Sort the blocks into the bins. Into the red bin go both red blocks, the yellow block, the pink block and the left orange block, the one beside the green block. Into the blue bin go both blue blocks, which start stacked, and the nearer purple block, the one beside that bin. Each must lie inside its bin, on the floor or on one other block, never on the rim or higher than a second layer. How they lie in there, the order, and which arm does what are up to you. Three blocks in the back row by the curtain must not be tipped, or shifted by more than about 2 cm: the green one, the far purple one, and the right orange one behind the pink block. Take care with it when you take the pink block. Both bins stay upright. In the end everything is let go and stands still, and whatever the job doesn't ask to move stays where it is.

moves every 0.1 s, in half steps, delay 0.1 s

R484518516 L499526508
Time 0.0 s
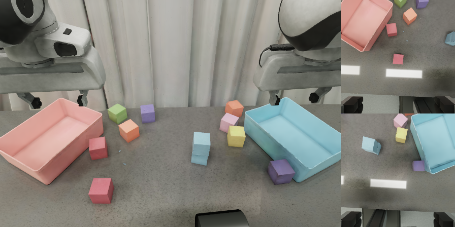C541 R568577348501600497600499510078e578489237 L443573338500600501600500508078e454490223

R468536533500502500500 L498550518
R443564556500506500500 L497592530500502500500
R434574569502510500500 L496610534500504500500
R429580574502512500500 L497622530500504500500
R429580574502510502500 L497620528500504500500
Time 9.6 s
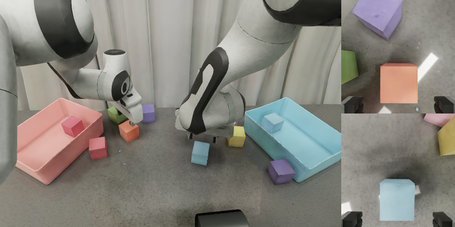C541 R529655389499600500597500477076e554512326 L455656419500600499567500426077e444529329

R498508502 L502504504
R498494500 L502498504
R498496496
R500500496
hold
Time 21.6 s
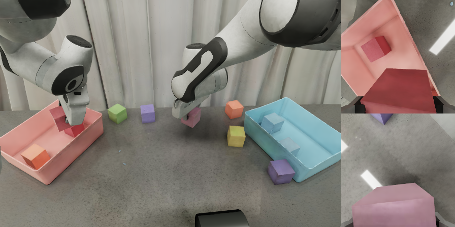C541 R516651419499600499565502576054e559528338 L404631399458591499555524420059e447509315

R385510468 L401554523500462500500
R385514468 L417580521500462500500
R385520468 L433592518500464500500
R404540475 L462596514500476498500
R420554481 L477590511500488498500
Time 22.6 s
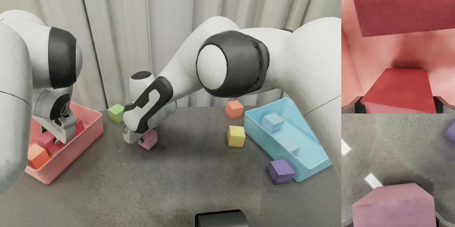C541 R475671407500600499566501575053e537547337 L379668404461591483580524446059e435542333

hold
hold
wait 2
R500498500500500498525 L500496500500500500519
R500498500500500498525 L500496498500500500519
R502478500500498500515 L500482498500500500511
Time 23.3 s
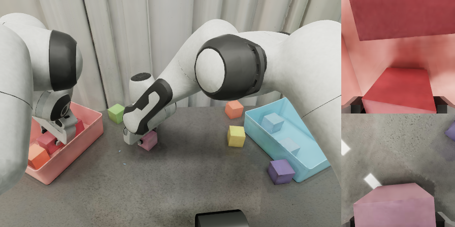C541 R475671407500600499566501575080e537546337 L379668404462591484581524446079e435541332

R504460500 L498470498
R532434488496490500500 L508438501500496500500
R553422476493482495500 L516420498500490498500
R589440464493476493500 L548412500503474494500
R608464456495472493500 L571420498505460491500
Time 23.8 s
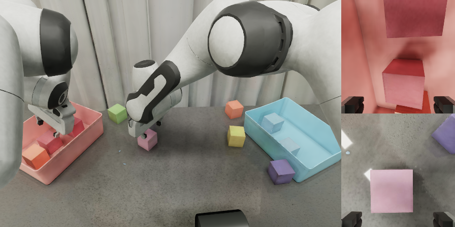C541 R483657405503600497558501582077e542535335 L381654405464592482585524452076e436533330

R617492449495472493500 L595444499507456489500
R616496453495472493500 L603462500507454489500
R612494455497472492500 L607484498509452491500
R612496455497472492500 L608492503509454491500
R614496453497472492500 L610502503511454493500
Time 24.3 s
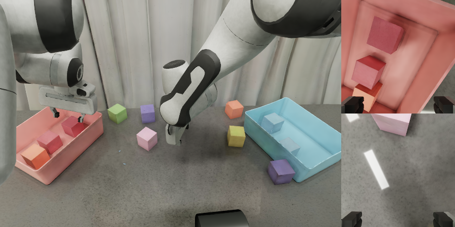C541 R514654393513599494534501594077e554518331 L407642405482596478598517494076e443522325

R616496457499472492500 L609506501513454493500
R616496457499472492500 L608508503513454495500
R614498453499472492500 L609508501513454495500
R612496457499472492500 L608508505514454498500
R614496457501472492500 L606510502514454498500
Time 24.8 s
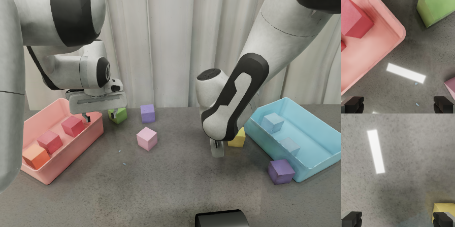C541 R548653380524597497506502600077e564508325 L440644406497599485590509544076e454518323

R616496457501472492500 L606510502514456500500
R614498457503472490500 L606508504514456500500
R609496460503472490500 L600512504514458502500
R605496462503474492500 L591518500512462503500
R588506468503482494500 L562534503510474503500
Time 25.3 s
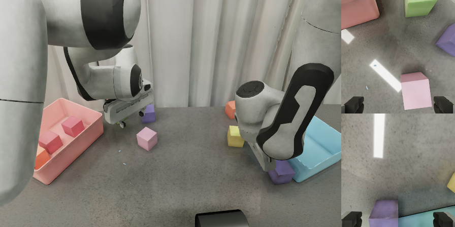C541 R576652370531595504482501598077e569504322 L466647407501600496567502574076e464518322

R575514475502488496500 L544546505506484503500
R546530489502492498500 L515548506504490502500
R528536501 L505540507
R509524507 L500520504
R502508504 L500506504
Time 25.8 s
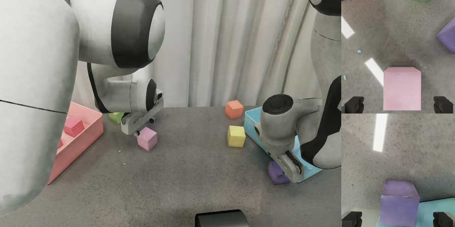C541 R591657366533594508475500597077e570508326 L475657407500600500559500581076e471524324

R498496502 L500498504
hold
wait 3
R508522503 L504524500
R515544508 L510546503
R519562510 L509562505
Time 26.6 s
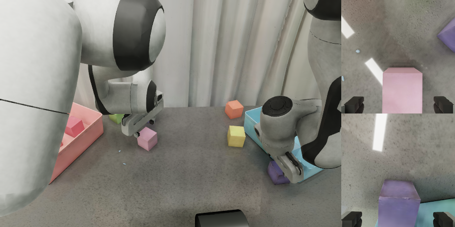C541 R592660366533594508474500597077e570511328 L475660407500600500559501581076e471526325

R517560510 L505558507
R513540506 L500540504
R509530505 L500530504
R504514504 L502514504
R500508502 L502504504
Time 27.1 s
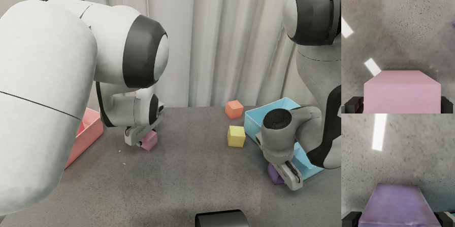C541 R596671367533594508474500597077e571522337 L476671407499600500559501581076e472535329

hold
hold
hold
R498502500500500500495 L500500500500500498495
R498500500500500500495 L500500500500500498495
R500500500500500500493 L500500500500500500493
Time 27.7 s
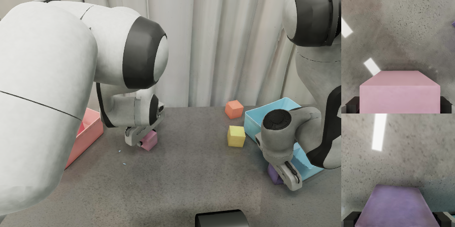C541 R595671368533594509474500597068e571522337 L476672407500600500559500581068e472536329

R500500500500500500493 L500498500500500500493
R500500500500500500493 L502498500500500500493
R500500500500500500493 L498500500500500500493
R498484500500500500493 L494478497500500502493
R496468498500500500493 L490458499500500502493
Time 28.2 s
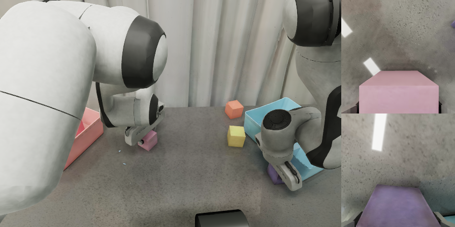C541 R595671368533594509474500597056e571521336 L476671407500600500559500581054e471534329

R491442491500500500495 L460428495500498502493
R485426486500500500495 L434420492500496500495
R482410484498500500506 L401430486500496500495
R482400484 L391440487498496500506
R489396491498502498500 L387448487498496500500
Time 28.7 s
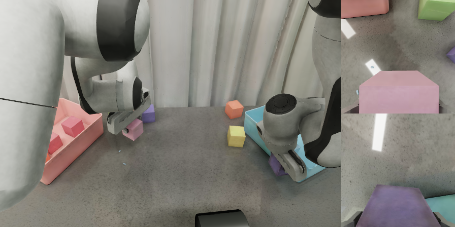C541 R592654366533594509474500597056e571507324 L459654406499600500556500583052e465521324

R496398502500504500500 L391446489500496500500
R517412528 L391444489500496500500
R531426546498504502500 L391446489500496500500
R547454566 L389450489500496498500
R552476574498504500500 L385456489500496500500
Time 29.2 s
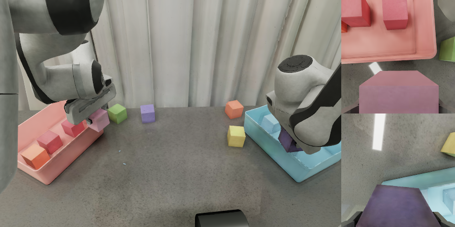C541 R596630373533594508477499597056e577492305 L428639404499600500552500586052e452513319

R557510577 L383484488498496500500
R555534577498504500500 L384506493
R537564559 L414562498500498498500
R523578543500502502500 L445602502500496498500
R510578519 L485620506
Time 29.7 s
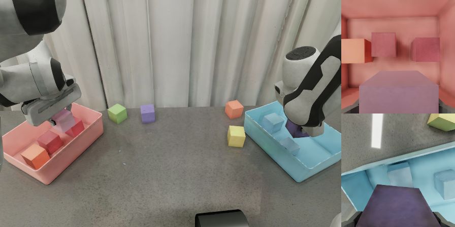C541 R609639391534594506480501598056e580502319 L399646400500600499548501588052e440517321

R511568513 L499608510
R505552507 L501580508
R501546506 L498568504
R500532504 L498548504
R502522502 L501534506
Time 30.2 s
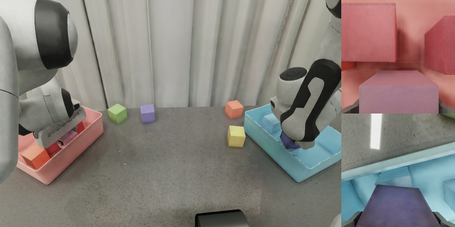C541 R610653392533594506481501598056e580512330 L399667400500600499548501588052e436532329

R502508502 L501516506
L500506504
hold
hold
hold
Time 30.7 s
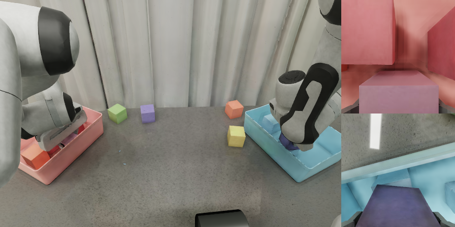C541 R611655393533594506481500598056e579514331 L399670401500600499548501588052e436535331

hold
hold
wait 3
R500500500500502500523 L500500500500500500526
R500498500500502500523 L500498500500500500526
R500486500500500500513 L500476500500500500516
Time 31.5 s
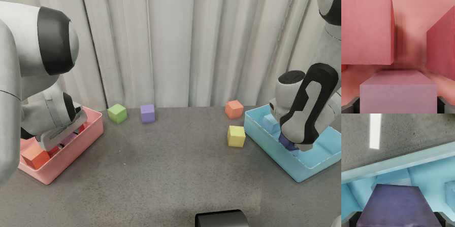C541 R611655393533594506481500598072e579513331 L399670401500600500548500588070e436534330

R500474502 L500452498
R506450501497500508500 L519418496496496498500
R510438497496500516500 L539402496494494497500
R529424495493500527500 L578412501495494495500
R537420496492500535500 L605434500495492495500
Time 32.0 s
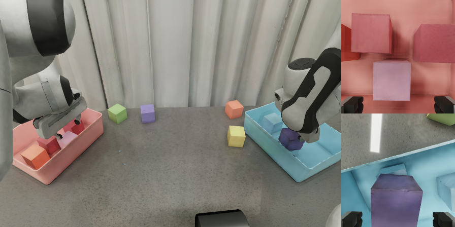C541 R613644393526596505481500598076e585507324 L405652402503600499546500589078e440523325

R538428500491500539500 L619468500496490496500
R540438501492498535500 L622482504497490494500
R534456502495498522500 L624496504497492494500
R532460504499500510500 L624502506497492494500
R524470501 L626506505497490494500
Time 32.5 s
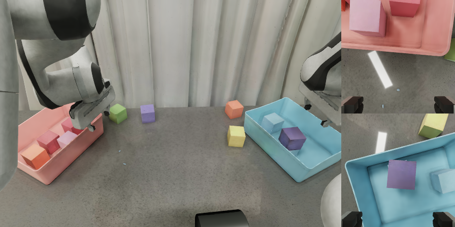C541 R624628393501600500481500598076e599500310 L438645404509600496539500592078e452516321

R520478500 L624506504497490494500
R514488500 L620508508497492494500
R502496498 L624508510497492494500
R496498500 L624508510497490494500
L624508510497490494500
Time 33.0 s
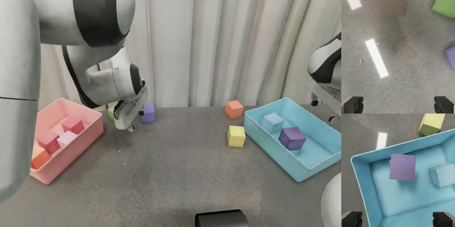C541 R627625393500600500481501598076e600498308 L472647405516599495531500595078e463518322

L624508510497492494500
L624510510497492494500
L626508511499492494500
L624508510499492494500
L624508510497490494500
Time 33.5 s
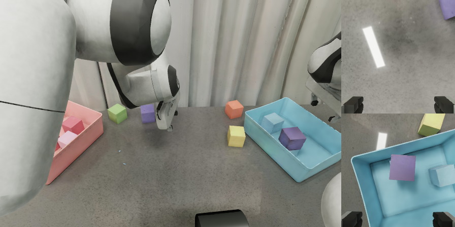C541 R627624393500600500481500598076e600498308 L506648408523597495524500597078e474524323

L624510510497490492500
L626510511499492492500
L625508513499492494500
L621508512498492496500
L619508512499492494500
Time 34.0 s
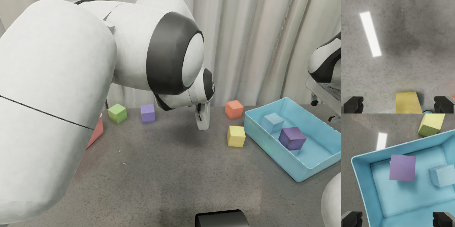C541 R627624393500600500481500598076e600498308 L544650410531595496515500599078e487537323

L600516510498494496500
L584522508498496498500
L554532506
L534536504
L510524503
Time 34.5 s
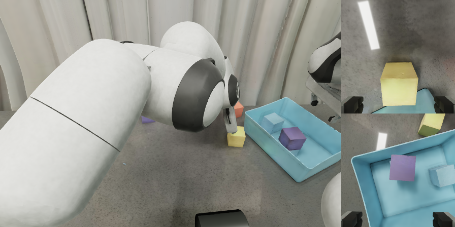C541 R627624393500600500481500598076e600498308 L563656411534594496512500599078e494550323

L502506502
L498494502
L498498498
hold
hold
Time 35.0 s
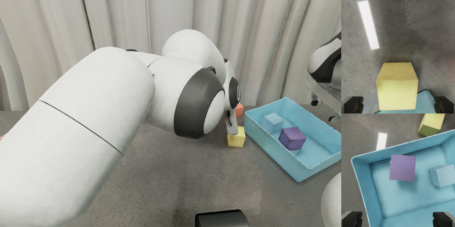C541 R627624393500600500481500598076e600498308 L563657411534594496512500599078e495553324

hold
hold
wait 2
L512520497
L523540497
L529558497
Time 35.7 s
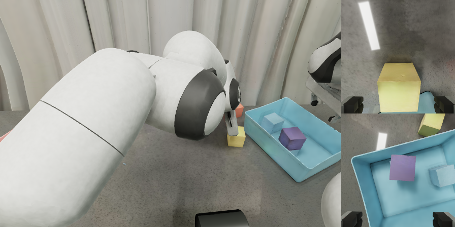C541 R627624393500600500481500598076e600498308 L564660411533594496512500599078e495555323

L524558503
L515538506
L512526503
L506510503
L502504502
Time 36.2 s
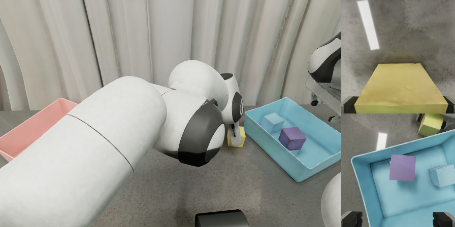C541 R627624393500600500481500598076e600498308 L569671410533594496512500599078e497568323

hold
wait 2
L500500502500498498495
L500500502500498498495
L502500500500500498493
L502500498500500500493
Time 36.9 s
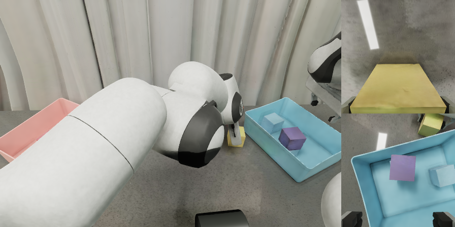C541 R627624393500600500481500598076e600498308 L569671411534594496511500599070e497569323

L500500500500500500495
L498500500500500500493
L492478499500500500493
L486454498500502502493
L448436494500502502493
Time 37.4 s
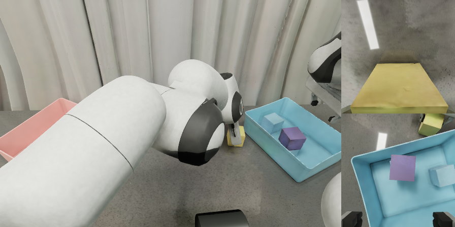C541 R627624393500600500481500598076e600498308 L568668411534594496511500599054e496565323

L412438492500500500495
L376460490500500500495
L373474487500502498506
L375480485
L377478486500504498500
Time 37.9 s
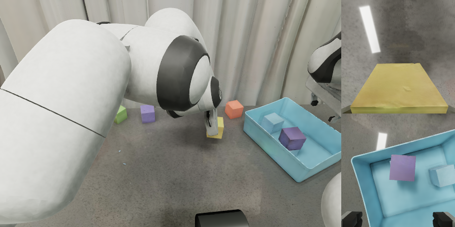C541 R627624393500600500481500598076e600498308 L542657410533594496512500599053e486540325

L377474488
L376474490
L377476488500504500500
L377476488
L379476488
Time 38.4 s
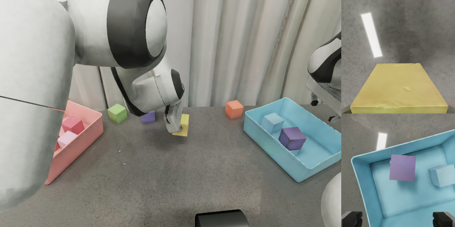C541 R627624393500600500481500598076e600498308 L508651407533594495515500599053e470526325

L374476489500504498500
L376476490
L376476490
L376476490498504500500
L376476490
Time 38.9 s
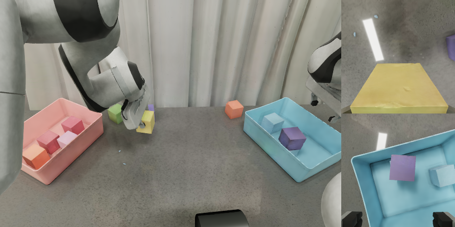C541 R627624393500600500481500598076e600498308 L470644405533594494518500598053e454517322

L376476492500504500500
L376476490
L378478490500504500500
L376476492
L376476494498504500500
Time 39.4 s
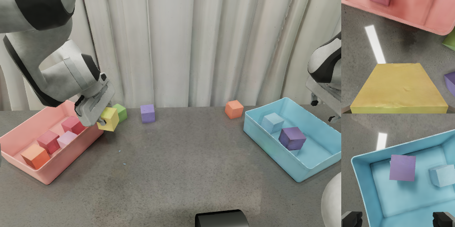C541 R627624393500600500481500598076e600498308 L439639403533594494520499598053e443513319

L376476494
L378482496
L376492496500504500500
L402534497
L426566499
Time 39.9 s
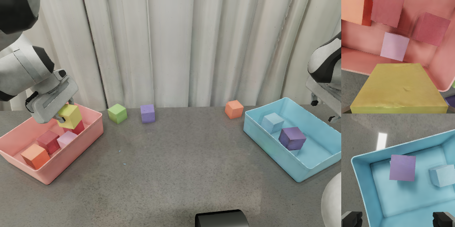C541 R627624393500600500481500598076e600498308 L406635400533594493522499597053e432516318

L471582503
L493572507500502500500
L505548507
L500538504
L498518504
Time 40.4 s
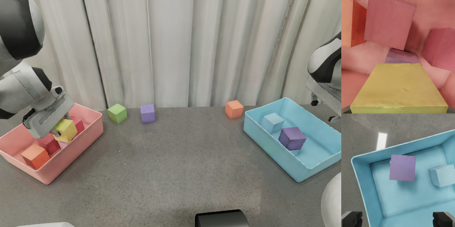C541 R627624393500600500481500598076e600498308 L399653400532594492524500597053e427527324

L500502504
L500496504
hold
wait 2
L500498500500500500525
L500496500500500500525
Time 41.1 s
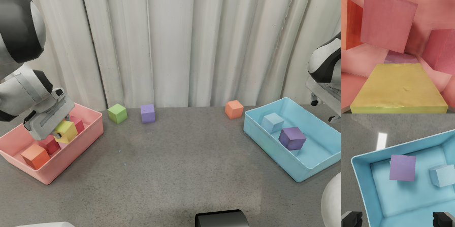C541 R627624393500600500481500598076e600498308 L399654400533594492524500597058e426528325

L498482500500500500515
L498470500
L494442497503500512500
L493426495505500527500
L491414487508500539500
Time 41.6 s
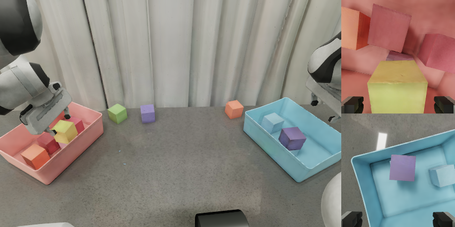C541 R627624393500600500481500598076e600498308 L398646401527596494524499597077e428523322

L488418480509500543500
L479434475506500533500
L477444475504500521500
L474462479501500508500
L480472480
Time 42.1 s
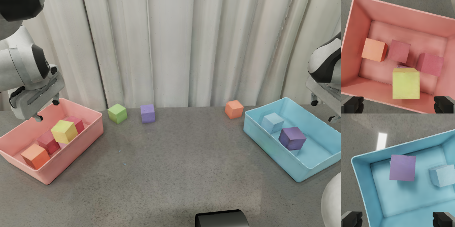C541 R627624393500600500481500598076e600498308 L392626396500600500524500597077e439507313

L491490489
L496498498
hold
hold
hold
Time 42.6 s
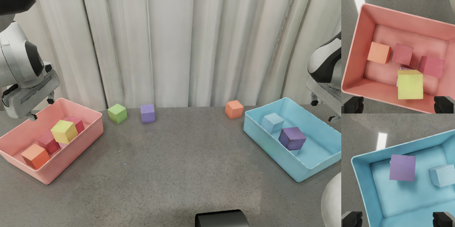C541 R627624393500600500481500598076e600498308 L392624395501600500524500597077e439506311

hold
hold
hold
hold
hold
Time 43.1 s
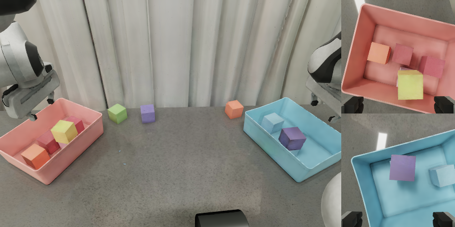C541 R627624393500600500481500598076e600498308 L391624395500600500524500597077e439506311

hold
hold
hold
hold
hold
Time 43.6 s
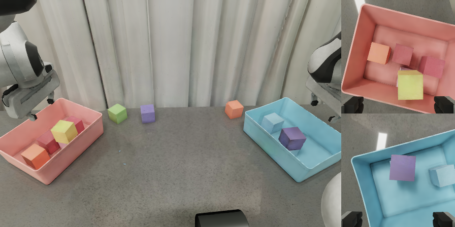C541 R627624393500600500481500598076e600498308 L391624395500600500524500597077e439506311

done
